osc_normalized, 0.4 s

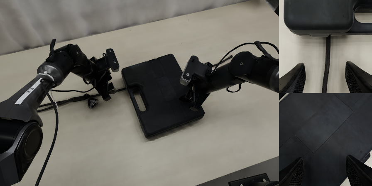R 340 -191 98, 29 36 -88, 81 -59 3, 55. L 443 50 57, 8 -40 -91, -99 -16 -2, 52. Camera 80 27 656, 45 -10 -89, -22 -98 0

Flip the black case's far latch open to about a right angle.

[-0.009, 0.002, -0.005, 0.003, 0.013, 0.008, -0.11, 0.004, 0.001, -0.005, -0.012, 0.000, 0.003, -0.03]
